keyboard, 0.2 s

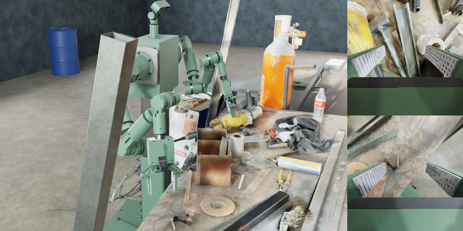R -41 743 1190, 4 99 -13, -97 0 -26, 85. L 327 702 1941, 26 97 1, 6 0 -100, 85. Base. Camera 892, 0 34 94, 100 0 0

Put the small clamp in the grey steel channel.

B 9 4 0.0
